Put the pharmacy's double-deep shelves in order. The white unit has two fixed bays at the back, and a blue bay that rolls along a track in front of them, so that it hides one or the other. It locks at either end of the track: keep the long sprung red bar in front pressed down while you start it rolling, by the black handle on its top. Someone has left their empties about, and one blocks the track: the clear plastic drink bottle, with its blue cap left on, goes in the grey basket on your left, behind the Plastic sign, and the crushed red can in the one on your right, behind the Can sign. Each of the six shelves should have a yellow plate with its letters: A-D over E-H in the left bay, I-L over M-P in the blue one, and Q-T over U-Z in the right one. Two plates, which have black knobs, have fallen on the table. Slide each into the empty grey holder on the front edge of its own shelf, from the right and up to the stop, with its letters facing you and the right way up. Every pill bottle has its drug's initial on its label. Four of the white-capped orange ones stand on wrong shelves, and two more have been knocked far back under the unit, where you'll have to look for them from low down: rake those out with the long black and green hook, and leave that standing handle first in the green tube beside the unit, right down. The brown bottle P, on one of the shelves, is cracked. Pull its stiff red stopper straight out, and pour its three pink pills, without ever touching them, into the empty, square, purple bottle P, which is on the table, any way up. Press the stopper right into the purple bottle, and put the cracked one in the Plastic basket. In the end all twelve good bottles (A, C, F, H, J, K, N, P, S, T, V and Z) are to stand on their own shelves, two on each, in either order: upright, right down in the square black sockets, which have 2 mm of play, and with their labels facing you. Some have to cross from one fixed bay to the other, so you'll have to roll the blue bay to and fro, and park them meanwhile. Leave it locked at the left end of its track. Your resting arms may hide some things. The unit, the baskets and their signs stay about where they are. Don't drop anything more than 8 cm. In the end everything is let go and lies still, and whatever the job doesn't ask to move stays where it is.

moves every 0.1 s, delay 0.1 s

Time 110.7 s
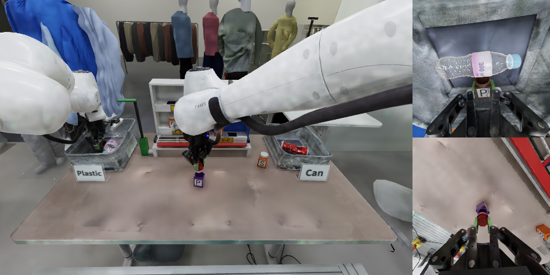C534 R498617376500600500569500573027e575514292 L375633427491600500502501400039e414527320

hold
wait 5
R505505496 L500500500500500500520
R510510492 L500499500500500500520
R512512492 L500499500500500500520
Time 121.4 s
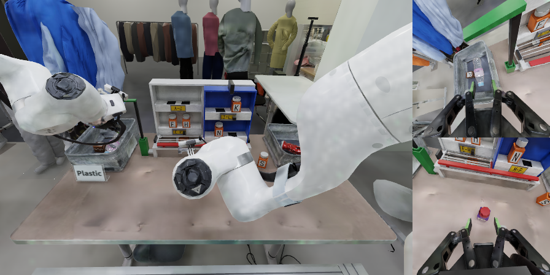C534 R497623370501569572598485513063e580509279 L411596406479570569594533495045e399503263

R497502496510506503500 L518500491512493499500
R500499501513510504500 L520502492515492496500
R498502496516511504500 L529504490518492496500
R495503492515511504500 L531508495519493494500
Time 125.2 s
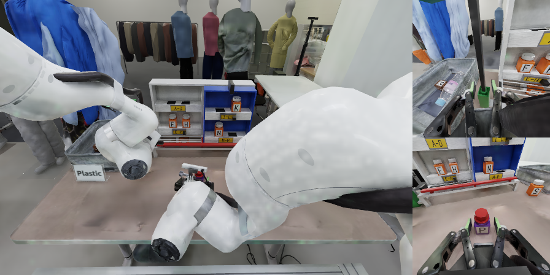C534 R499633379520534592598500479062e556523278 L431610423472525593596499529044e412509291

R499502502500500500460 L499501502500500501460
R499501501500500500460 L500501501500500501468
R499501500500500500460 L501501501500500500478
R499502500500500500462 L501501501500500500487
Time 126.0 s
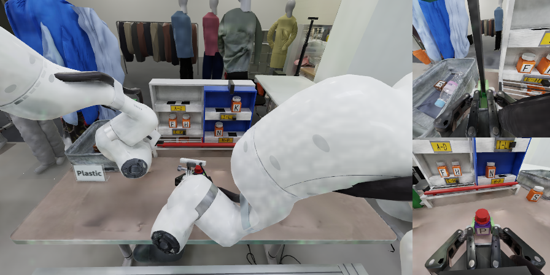C534 R499627380519534592598493482039e559520278 L431610424472525593596500529012e412509290

R512478510492496483490 L500460499
R511479509492496483490 L500461499
R512479510490496484490 L499466499
R515480512489495485490 L499467499
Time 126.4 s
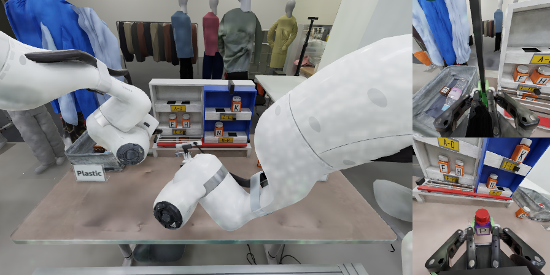C534 R503617384523539589594467491039e568515280 L431596424472525593596499529012e409506282

R520482516487494488490 L501473487499500501490
R524485517486493491490 L502481475498500501490
R527489518485493496490 L510496469492500500490
R526491519486494500490 L518502471486500500490
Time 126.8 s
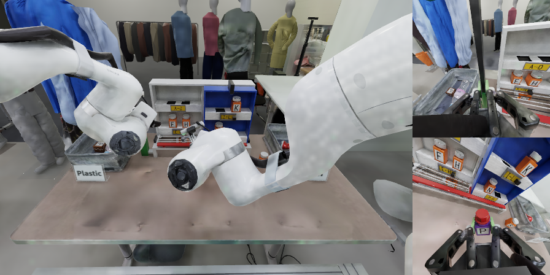C534 R512610391522551583587451507039e579510281 L433587418473528592596501528012e407504273

R526493519488494504490 L522507476483499500490
R525494518490494507490 L521508476484499500490
R526496518494495510490 L522509475483500500490
R526496519497497513490 L521508475483500500490
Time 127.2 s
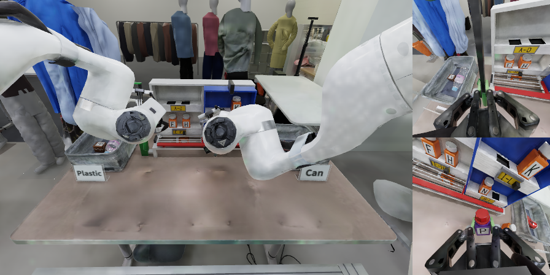C534 R522607400511565575589460521039e590507283 L442591407473549583596507527012e407504267

R524497521502499515490 L521507476483499500490
R524497522506500516490 L522508475483499500490
R520498523510502515490 L523507475483500500490
R515500521511503514490 L522507476483500500490
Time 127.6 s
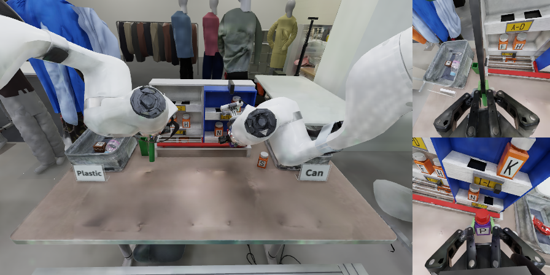C534 R533605409497562578596479520039e595506285 L452595397473569568596512525012e407503265

R505500515508502508490 L511504486490500501490
R501502515509504508490 L513504487490500501490
R504502519513507510490 L517507482487500500490
R502504523517507510490 L525509475482500499490
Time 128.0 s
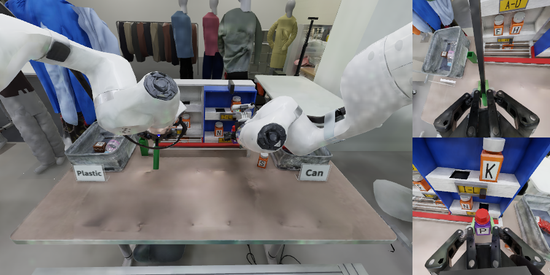C534 R537605417494550587599491512039e592508288 L459598389473580554596517522012e408504266

R499506521516508509490 L524507476483500500490
R498502512509505505490 L521510477483500500490
R498501503 L521512477483500500490
R501496500 L521514479483500500490
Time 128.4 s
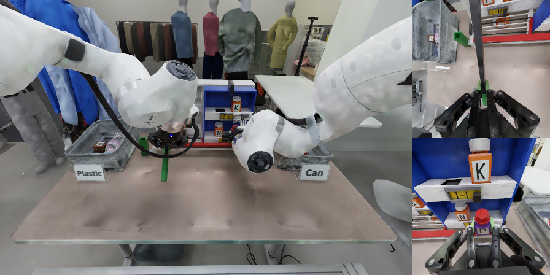C534 R536608423498533594600500502039e584511291 L469603379474591532596521518012e411504271

R502497501 L521514480483500500490
L520517481483500500490
L518520482483500499490
L514524486483500499490
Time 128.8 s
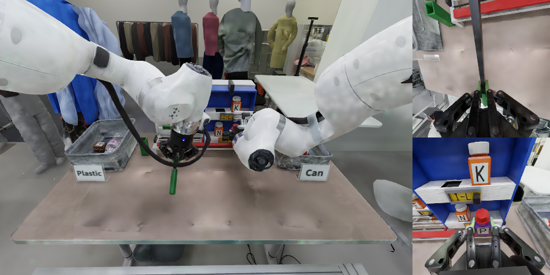C534 R537607423498534594600500503039e585510291 L477611370474596508596525512012e417507280

L512526488483500500490
L511527490483500500490
L511526491484500499490
L505514495491500499490
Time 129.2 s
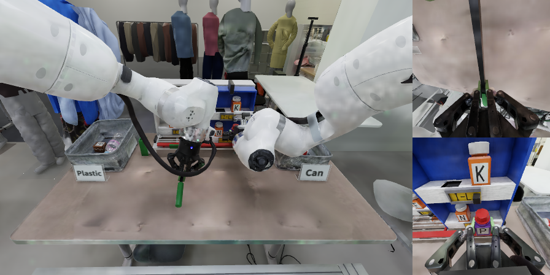C534 R537607423498534594600500503039e585510291 L482624364475595484596526505012e424511291

L502511498495500500490
L502511496495500500490
L502513497496500500490
L502512501
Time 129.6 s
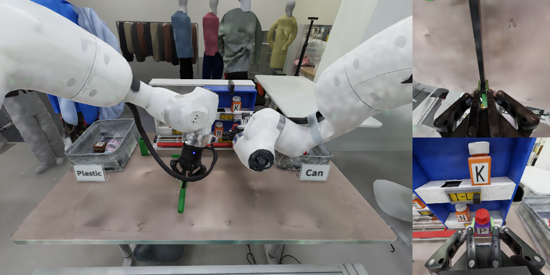C534 R537607423498534594600500503039e585510291 L484630362475594475596526503012e427515297

Re505499502 L500507501500500500490
Re506499502 L499509499
L499507500
L500504501
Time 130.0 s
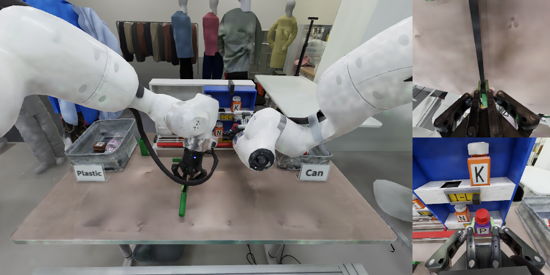C534 R537607423498534594600500503039e586510291 L484635362475593474596526503012e429517300

L499503501
L499506501
L499507501
L499506501
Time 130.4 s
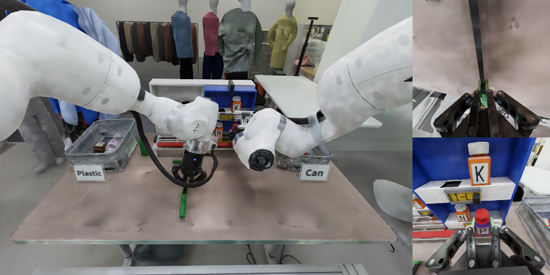C534 R537607423498534594600500503039e586510291 L484637362475593474596526503012e429517300

L499503500
hold
hold
hold
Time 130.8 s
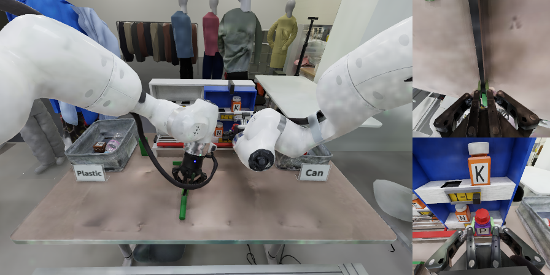C534 R537607423498534594600500503039e586510291 L484639362475593474596526503012e430518301

hold
hold
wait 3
R500501510 L500499501500500500530
R500501520 L500499501500500500530
